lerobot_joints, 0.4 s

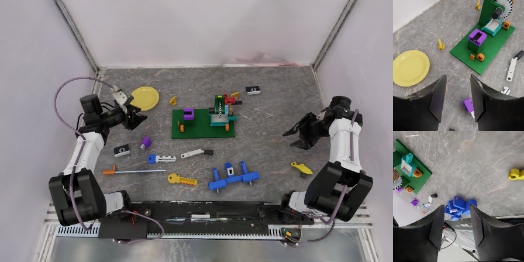R joints -25 78 62 -61 -25 27, 253 -322 150, 35 30 -88, -66 -59 -47, 43. L joints 13 73 45 -6 57 30, 344 248 189, 63 -72 -30, -76 -65 -1, 40. Camera -160 0 962, 48 4 -88, 2 -100 -3
{"right_j1.pos": -24.7, "right_j2.pos": 78.5, "right_j3.pos": 62.5, "right_j4.pos": -61.2, "right_j5.pos": -25.0, "right_j6.pos": 27.3, "right_grip.pos": 50, "left_j1.pos": 12.8, "left_j2.pos": 73.0, "left_j3.pos": 45.5, "left_j4.pos": -6.4, "left_j5.pos": 57.1, "left_j6.pos": 30.3, "left_grip.pos": 46}

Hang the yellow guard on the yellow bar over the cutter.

{"right_j1.pos": -28.0, "right_j2.pos": 65.6, "right_j3.pos": 52.5, "right_j4.pos": -55.4, "right_j5.pos": -14.8, "right_j6.pos": 14.7, "right_grip.pos": 50, "left_j1.pos": 12.8, "left_j2.pos": 73.0, "left_j3.pos": 45.5, "left_j4.pos": -6.4, "left_j5.pos": 57.1, "left_j6.pos": 30.3, "left_grip.pos": 47}
